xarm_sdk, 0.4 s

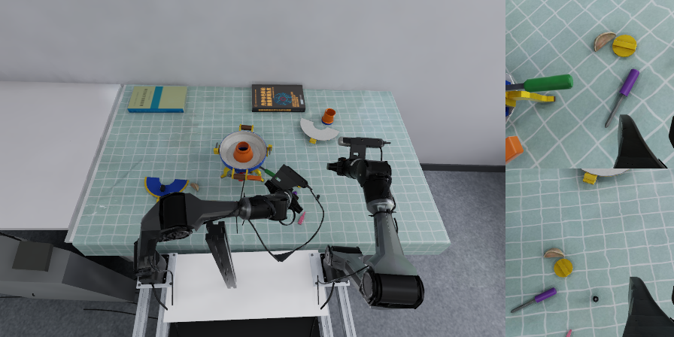R 261 -319 243, 59 -6 -81, -9 -100 1, 24. L 213 -140 143, 56 -25 -79, -63 -75 -21, 30. Camera -194 -8 968, 52 -2 -85, -1 -100 2
right.set_servo_cartesian([261.1, -319.2, 243.3, 179.0, -36.0, -4.3])
right.set_gripper_position(207)
left.set_servo_cartesian([212.7, -139.5, 143.3, -165.1, -35.2, -48.6])
left.set_gripper_position(260)

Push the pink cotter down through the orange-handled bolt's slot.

right.set_servo_cartesian([263.5, -321.3, 246.2, 178.5, -36.9, -4.4])
right.set_gripper_position(212)
left.set_servo_cartesian([175.6, -161.5, 89.6, -167.5, -32.4, -45.3])
left.set_gripper_position(263)
